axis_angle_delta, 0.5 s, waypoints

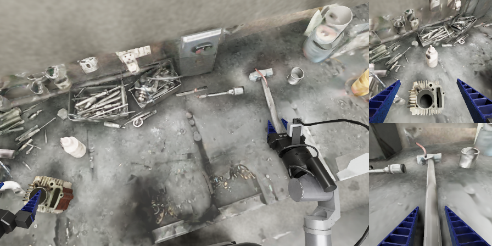R 449 -385 31, 93 -4 -37, -4 -100 0, 50. L 341 414 220, 76 -31 -57, -38 -93 1, 103. Camera 197 5 885, 34 -7 -94, -19 -98 0

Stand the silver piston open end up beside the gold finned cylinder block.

right position: 3.5 -2.7 6.0; rotation: 0.12 0.85 -0.51 11.1; gripper: 6.9
